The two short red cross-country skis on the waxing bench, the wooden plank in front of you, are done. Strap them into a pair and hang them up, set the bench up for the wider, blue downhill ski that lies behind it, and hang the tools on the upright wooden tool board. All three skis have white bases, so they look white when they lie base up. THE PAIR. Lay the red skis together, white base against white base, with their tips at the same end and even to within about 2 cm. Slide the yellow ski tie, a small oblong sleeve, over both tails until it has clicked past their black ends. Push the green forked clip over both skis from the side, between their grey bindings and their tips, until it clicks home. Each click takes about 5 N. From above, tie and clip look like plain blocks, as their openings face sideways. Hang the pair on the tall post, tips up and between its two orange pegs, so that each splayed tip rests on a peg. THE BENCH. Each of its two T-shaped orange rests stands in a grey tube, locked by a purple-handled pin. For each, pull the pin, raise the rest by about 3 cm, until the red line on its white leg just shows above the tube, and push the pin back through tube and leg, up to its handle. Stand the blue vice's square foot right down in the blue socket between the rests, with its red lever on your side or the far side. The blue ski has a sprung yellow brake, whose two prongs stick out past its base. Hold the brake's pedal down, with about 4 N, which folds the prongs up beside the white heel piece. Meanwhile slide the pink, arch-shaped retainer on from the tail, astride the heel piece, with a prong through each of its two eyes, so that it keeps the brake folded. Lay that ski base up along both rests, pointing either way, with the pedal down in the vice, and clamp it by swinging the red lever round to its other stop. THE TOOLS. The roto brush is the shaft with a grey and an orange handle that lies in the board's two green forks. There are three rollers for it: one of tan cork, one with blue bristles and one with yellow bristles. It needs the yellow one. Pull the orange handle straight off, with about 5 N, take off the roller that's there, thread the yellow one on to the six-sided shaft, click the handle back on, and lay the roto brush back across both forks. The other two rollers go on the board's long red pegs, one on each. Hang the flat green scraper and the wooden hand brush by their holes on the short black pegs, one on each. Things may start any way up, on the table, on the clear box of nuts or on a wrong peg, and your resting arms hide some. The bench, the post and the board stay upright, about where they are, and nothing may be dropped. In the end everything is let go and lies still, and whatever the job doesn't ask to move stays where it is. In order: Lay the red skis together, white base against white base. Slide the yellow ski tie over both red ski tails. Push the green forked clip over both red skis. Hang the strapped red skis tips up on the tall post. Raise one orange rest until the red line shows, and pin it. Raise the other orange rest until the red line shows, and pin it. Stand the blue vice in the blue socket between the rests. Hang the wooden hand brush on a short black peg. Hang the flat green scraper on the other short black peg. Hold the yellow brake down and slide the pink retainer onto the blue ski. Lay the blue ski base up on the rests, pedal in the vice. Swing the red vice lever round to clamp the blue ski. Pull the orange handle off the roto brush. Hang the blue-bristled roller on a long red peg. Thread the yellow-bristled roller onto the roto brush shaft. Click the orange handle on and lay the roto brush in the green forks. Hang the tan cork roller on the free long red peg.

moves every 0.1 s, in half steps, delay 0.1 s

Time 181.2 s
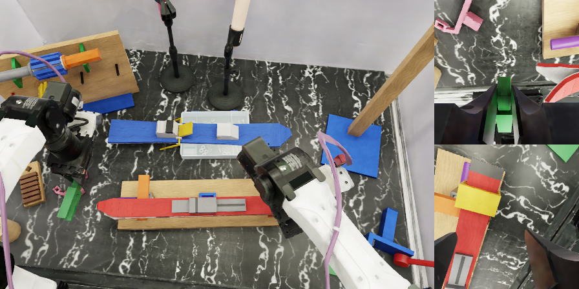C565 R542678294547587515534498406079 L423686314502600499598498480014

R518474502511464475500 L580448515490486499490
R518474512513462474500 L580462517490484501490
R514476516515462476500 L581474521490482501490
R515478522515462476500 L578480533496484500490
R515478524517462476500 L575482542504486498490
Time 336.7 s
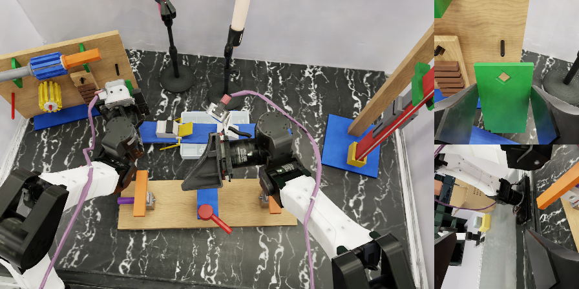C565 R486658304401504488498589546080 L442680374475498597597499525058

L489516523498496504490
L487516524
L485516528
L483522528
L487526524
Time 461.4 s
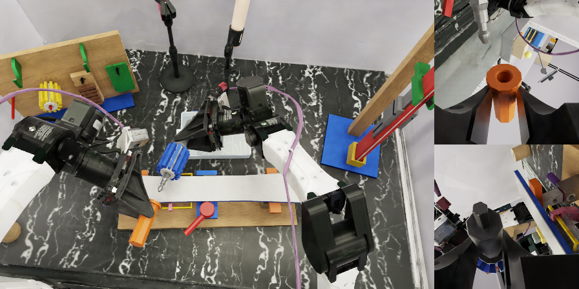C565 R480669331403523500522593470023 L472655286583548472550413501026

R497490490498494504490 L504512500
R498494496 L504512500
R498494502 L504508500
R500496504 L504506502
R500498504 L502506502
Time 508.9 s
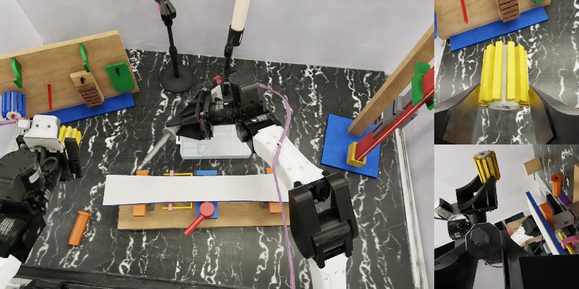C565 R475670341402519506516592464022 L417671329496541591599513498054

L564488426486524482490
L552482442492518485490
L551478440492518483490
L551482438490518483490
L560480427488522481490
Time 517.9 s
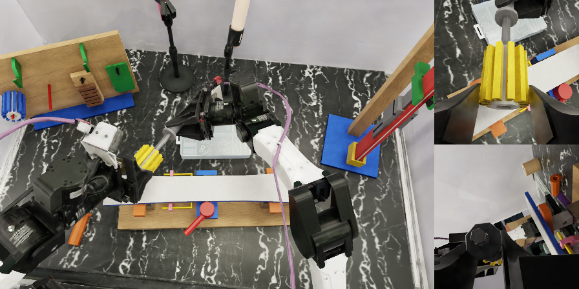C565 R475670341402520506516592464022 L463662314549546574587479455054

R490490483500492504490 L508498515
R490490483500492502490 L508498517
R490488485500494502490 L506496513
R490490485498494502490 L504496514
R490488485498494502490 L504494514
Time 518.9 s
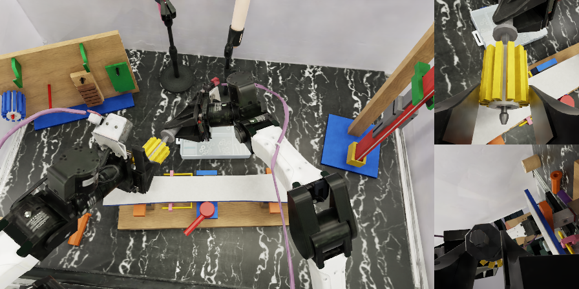C565 R474670340402519504517592464022 L467663319549546574587478455054

R500492496 L506496513
R500492498 L506496513
R502492502502500502490 L506496515
R502494504 L508498517
R503496506 L506496513
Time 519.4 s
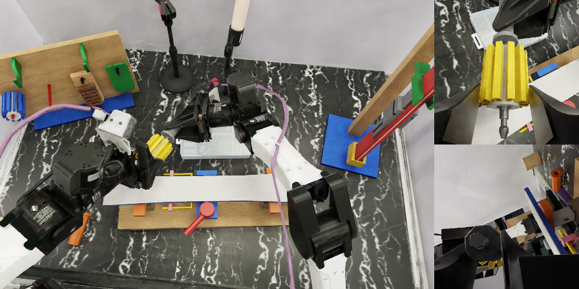C565 R474670339402519503517592463022 L468664322549546574587478455054

R505496511504504500490 L503498512
R508498513504506500490 L503498512
R508498515504508500490 L506500515
R508498515504508500490 L505500511
R508500517504508500490 L506500513
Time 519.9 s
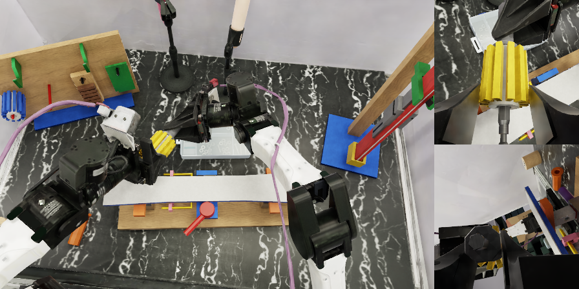C565 R474670339402519502517591463022 L469665324550545574587478455054

R508500515504508500490 L506502515496500502490
R500500500500500500490 L500500500500500500490
R500500500 L500500500
hold
hold
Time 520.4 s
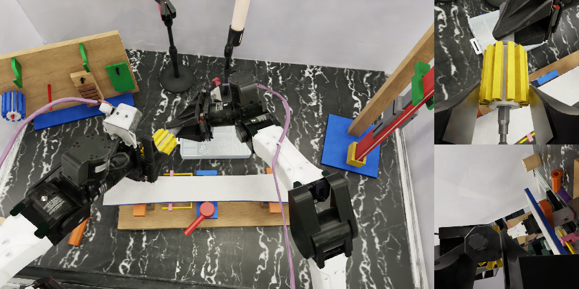C565 R475670340402519504517591463022 L470665325550545574587478455054

L498500498500500500524
L498500498500500500524
L498500498500500500523
R501504506 L498502496
R506508515502508498490 L498502496
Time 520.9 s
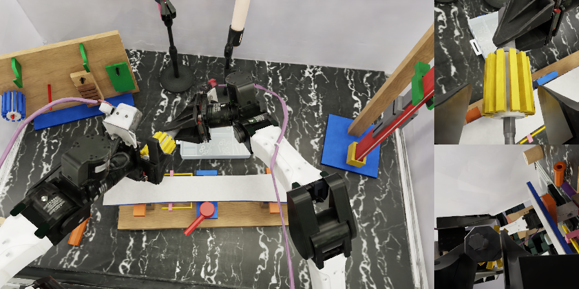C565 R474669338402518499517591463022 L470665325550545574587478455077

R508508517502510498490 L498500496
R508508517502510498490
R508510517502508498490
R506508513504508498490
R505508509502506498490 L495496491
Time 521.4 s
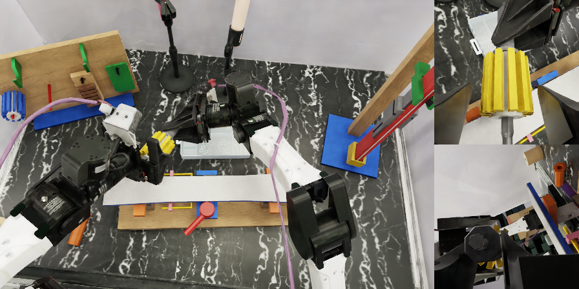C565 R473669338402518500517591462022 L470665325550545574587478455077

R505506507 L490494485
R504506504 L481488472
R502504500 L473486461
R500502496 L463482444495500505500
L456482433493500505500
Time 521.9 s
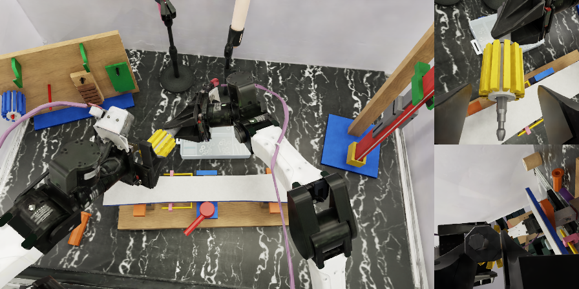C565 R474670340402519503517591462022 L468660321551542575586478454077

L463494442491500507500
R500498496 L457510439483500512500
L450528437476500517500
L451534439474500519500
R500496498 L445538440470500520500
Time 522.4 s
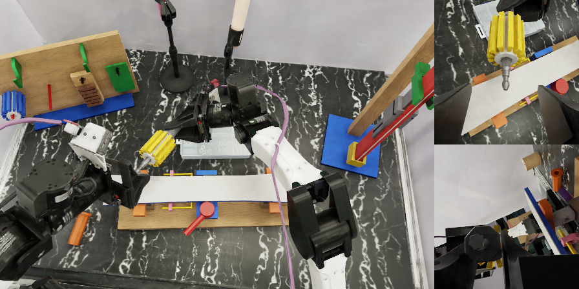C565 R474671339402519503517591462022 L459658310549547573587478455077

R500496498 L441542442470498522500
R500494500 L439546445468498522500
R500494500 L437550447466498522500
R500496500 L435554447466498522500
R500496498 L436556451466498522500
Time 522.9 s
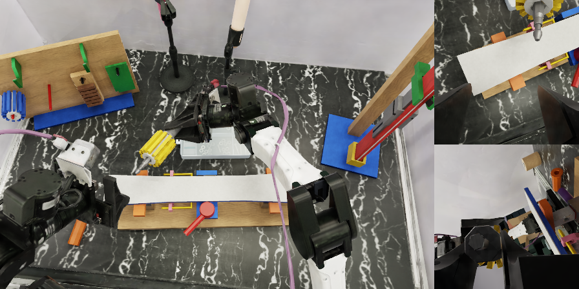C565 R474671339402519503517591462022 L447666301540563566591482462077

R500496500 L436562455467498524500
R500496500 L435570459465498524500
R500496500 L433576462465498526500
R500496500 L432582468465498526475
R500496500 L434582473465500526475
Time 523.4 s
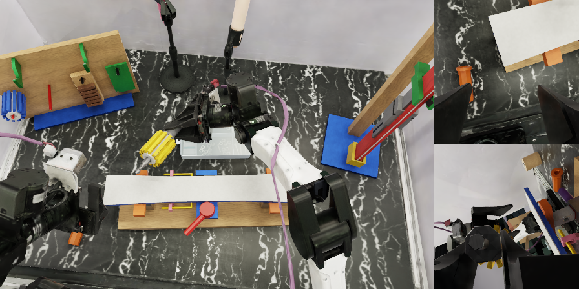C565 R474671339402519503517591462022 L434676296527577558595489470073

R500496500 L435582479465502526482
R500496498 L439582481465504524500
R500496498 L442584483462504523500
R500496500 L448580482464504518500
R500496500 L464556486473504513500
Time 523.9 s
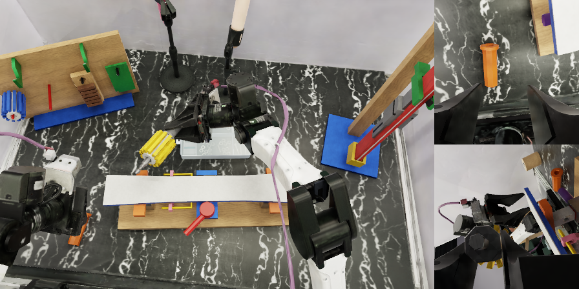C565 R474671339402519503517591462022 L421690294513589544597498475052

R500496500 L475550491479506509500
R500496500 L484540498487504506500
R500496500 L484544498486502504500
R500496500 L488542497486500504500
R500496498 L490536499488500501500
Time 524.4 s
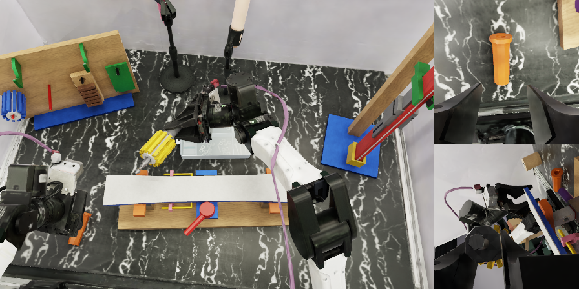C565 R474671339402519503517591462022 L416699293508594533597500475052

L494526499490500501500
L496524498492500501500
L500524498492502501500
L500526500492502501500
L502528500492500501500
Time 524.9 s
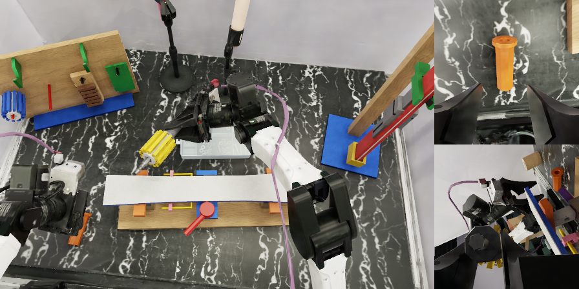C565 R474670339402519503517591462022 L415702294508594532597501474052

L502524498494500501500
L502518496494500501500
L500512496494500501500
L499508494494500501500
L499508492492500501500
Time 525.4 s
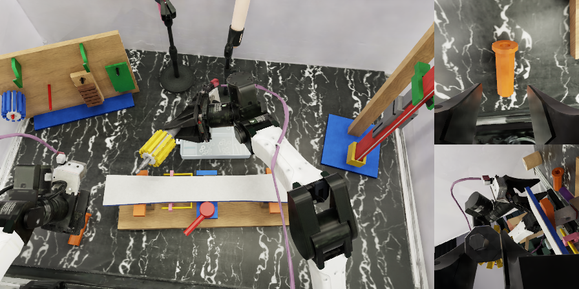C565 R474670339402519503517591462022 L415705295508594532597501474052

L501510492492500501500
L501510492492500501500
L499506492494500501500
L499502494
L499500494
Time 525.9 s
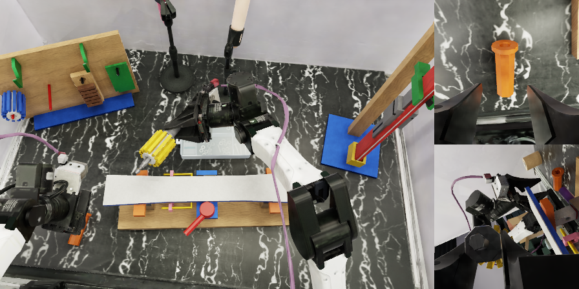C565 R474670339402519503517591462022 L415706294508595530597500474052

L499500494
L499500494
L500500496
hold
hold
hold
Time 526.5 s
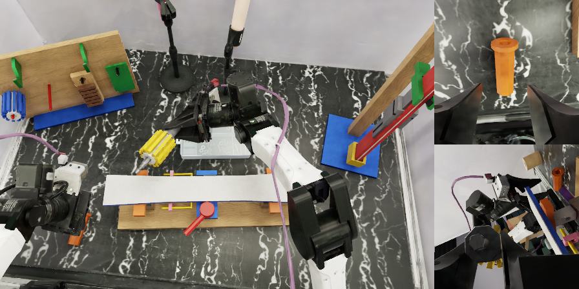C565 R474670339402519503517591462022 L415706294507595529597500474052

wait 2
L500510504
L501518506
L501536512502498500500
L502546518
L502538520506498499500
L503530526508498499500
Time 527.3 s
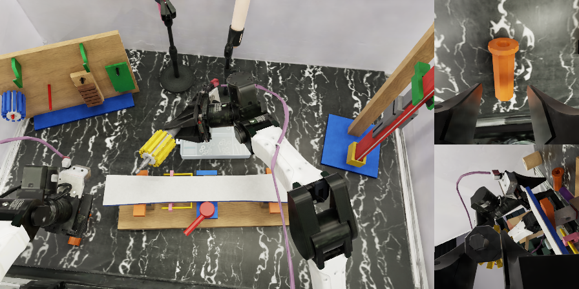C565 R474670339402519503517591462022 L415711293507596525597500474052

L503522530510498499500
L503522528510498499500
L505522524508498499500
L505520522508498499500
L505518522508498499500
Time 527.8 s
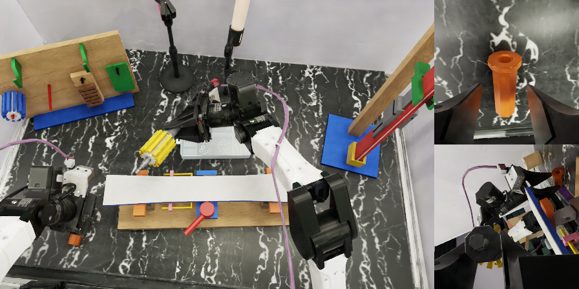C565 R474670339402519503517591462022 L415716295507596526597500475052

L506518519508498497500
L506518517508498497500
L506512515506498497500
L506506513506498497500
L506502513506498497500
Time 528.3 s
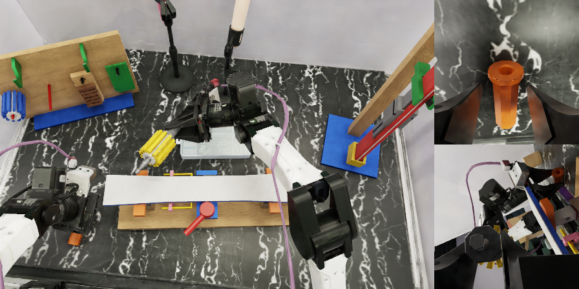C565 R474670339402519503517591462022 L415719296507596527597500475052

L505500511506498497500
L505500511506498497500
L505500509
L505500507
L504502504
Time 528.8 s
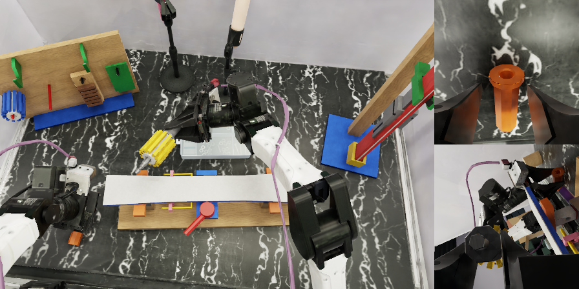C565 R474670339402519503517591462022 L415719297507596529597500475052

L504500502
hold
hold
hold
hold
L502500500500502500460
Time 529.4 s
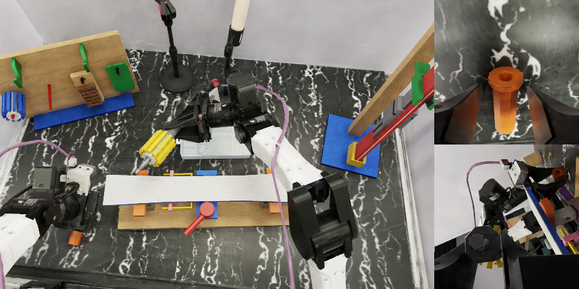C565 R474670339402519503517591462022 L415719297507595529597500476052

L502500500500502500460
L500500500500502500460
L498500500500500500475
L498500500500500500475
L498500500500500502474
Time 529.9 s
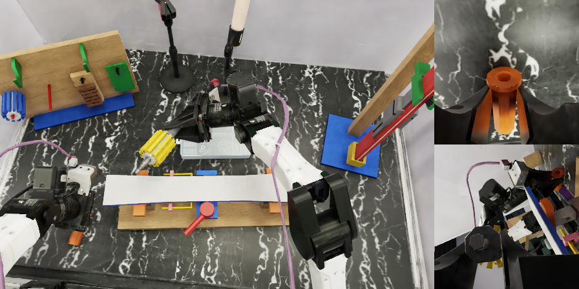C565 R474670339402519503517591462022 L416719297508595529597499475026

L498492500
L498486500
L498466500
L498446502
R488500503504504502490 L497418510503510506490
R479498509508508503490 L496396521505516509490
R477496511508510503490 L496412515501518510490
R461492515513516505490 L493414509498524516490
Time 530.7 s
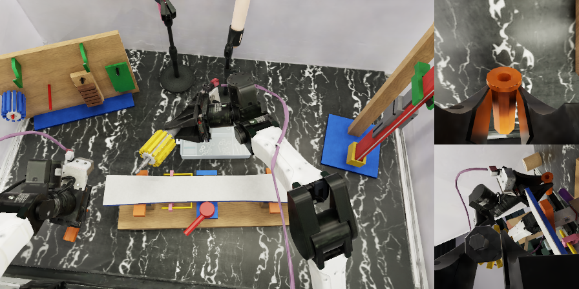C565 R474670340402519504516592464022 L416709300508595531596501472026

R446488516517520506490 L488416503496528521490
R440486517517520508490 L488418503496528521490
R432480520521524510490 L485410512499530522490
R429476528523530511490 L483410510497532525490
R437484532521530512490 L485418508495532523490
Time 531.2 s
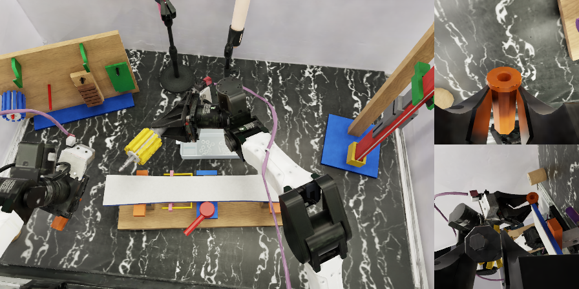C565 R466669341402516513511595470022 L416694303506595532590509458026

R433486534521534512490 L485416508495534525490
R432490536521534512490 L483414506495534525490
R436496540520534512490 L483420506495532525490
R442502537518530512490 L483414508495532525490
R452506538515528510490 L485420506495530525490
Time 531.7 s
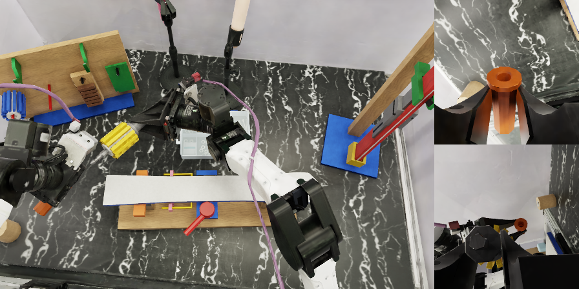C565 R455664342404509527504598482022 L415679307502595532579518442026

R458508541513526511490 L487426506495530523490
R468506538511522509490 L486446502496522519490
R478500533511518509490 L492458503494518517490
R483498526509512509490 L497466506496514515490
R485498524509510509490 L504468514497512512490
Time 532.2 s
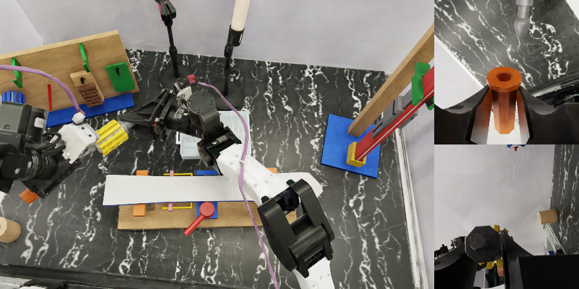C565 R451666345407508535502599485022 L415669310499595531568523431026

R484498522507508509490 L502470514499510512490
R484500520507508507490 L499474508499506510490
R486502516505508507490 L499478510499504508490
R491500509503506506490 L501484510499502508490
R494494503 L504486514501502506490
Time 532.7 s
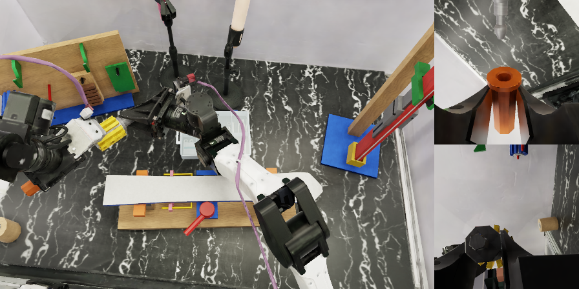C565 R449667347408505539500599487022 L417666312499595530564524427026

R498488500 L506486513501502506490
R502490502 L503486512
R502494500 L501484510503498506490
L497484506503498506490
L495484505503496506490
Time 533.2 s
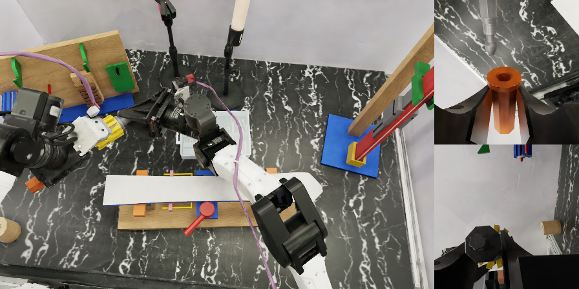C565 R449666348408503540498599488022 L419667313498596529562524425026

L495484505502496504490
L495484505502496504490
L494486503
L496494498
L498498496
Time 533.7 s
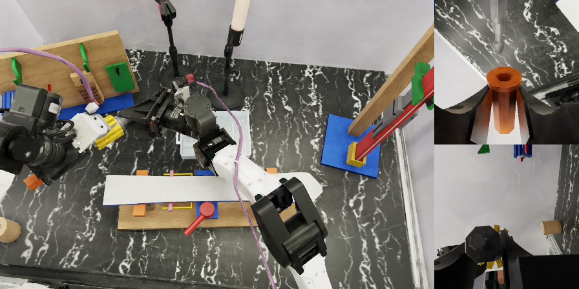C565 R449666348408503540498599488022 L418665314497595531563526427026

hold
hold
hold
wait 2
L505502511500502500490
L508502519498504500490
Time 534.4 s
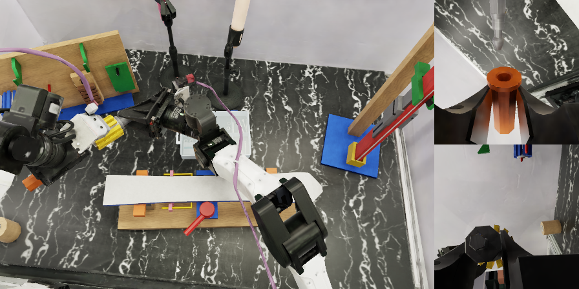C565 R449666348408503540498599488022 L418665314496595530563526427026

L508502519
L508504517
L510502513498504500490
L510500513
L514500514
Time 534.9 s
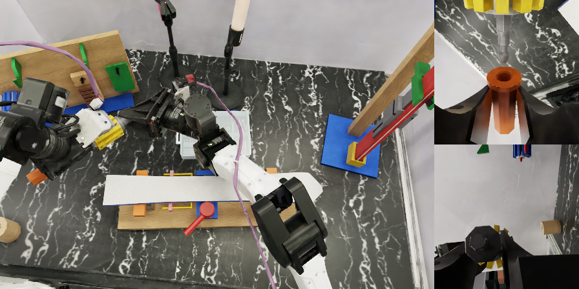C565 R449666348408503540498599488022 L419665317496596529562525426026

L514502513
L513502511
L507500507
hold
hold
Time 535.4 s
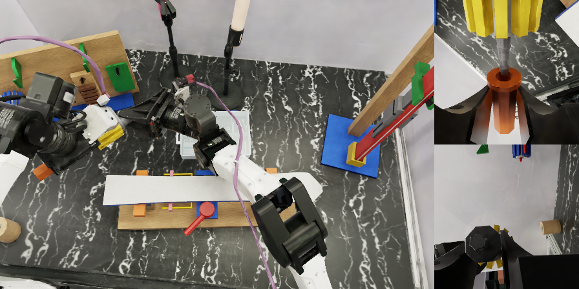C565 R449666348408503540498599488022 L422666319496596528561525425026

hold
L504500504
L509502507500500500490
L514502513
L516502514
L513502511
L511502509
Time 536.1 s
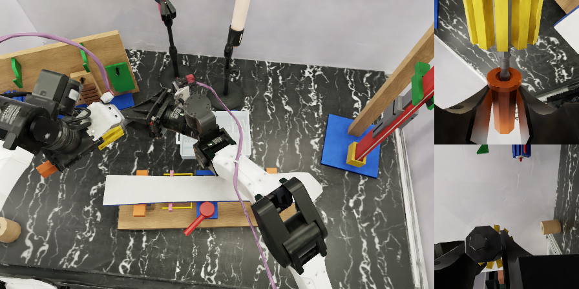C565 R449666348408503540498599488022 L424666321496596528561525425026

L511502509
L511500509
L511502511
L513502511
L511502511
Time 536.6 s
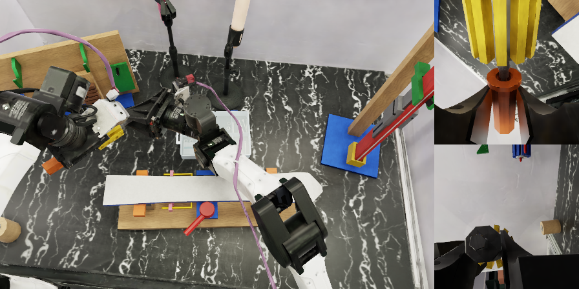C565 R449666348408503540498599488022 L426666323496596528561525425026

L511502511
L511502511
L511500511
L509500507
L504500504
